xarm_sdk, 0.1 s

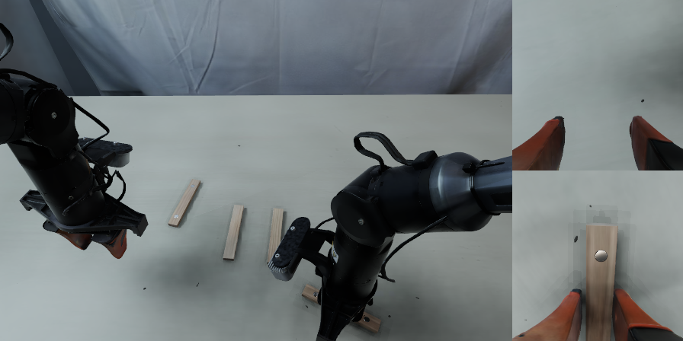R 192 -114 20, -1 -2 -100, 87 -48 0, 17. L 254 216 84, -2 0 -100, -25 -97 0, 44. Camera -12 -2 497, 70 1 -71, 0 -100 -1
right.set_servo_cartesian([192.2, -114.3, 20.5, -179.9, 1.3, 61.0])
right.set_gripper_position(143)
left.set_servo_cartesian([253.5, 215.8, 84.3, 179.9, 1.2, -14.6])
left.set_gripper_position(371)

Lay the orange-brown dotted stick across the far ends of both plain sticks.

right.set_servo_cartesian([218.0, -99.1, 49.6, -180.1, 0.6, 64.8])
right.set_gripper_position(0)
left.set_servo_cartesian([253.5, 215.6, 84.3, 180.0, 1.3, -14.6])
left.set_gripper_position(378)
